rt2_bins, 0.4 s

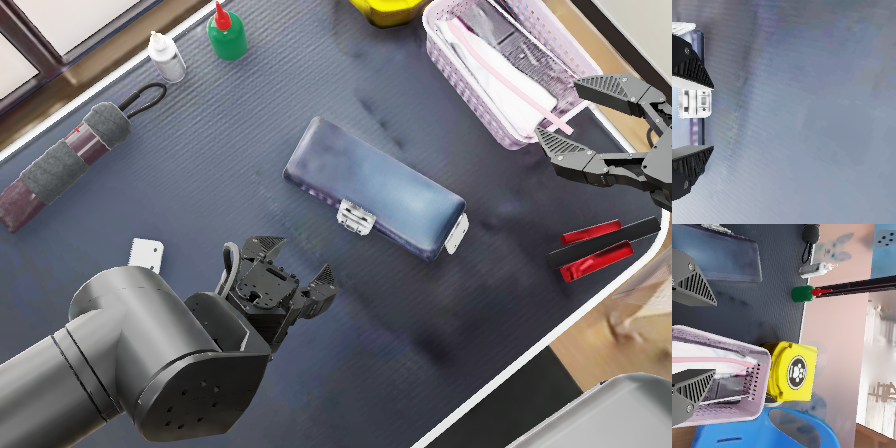R 297 -301 179, 78 21 -59, 28 -96 3, 61. L 331 9 79, 21 -44 -87, 90 43 0, 53. Camera 203 43 960, 16 -10 -98, -55 -83 0

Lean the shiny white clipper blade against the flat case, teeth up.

0 128 128 128 128 128 128 109 127 161 133 131 128 125 113
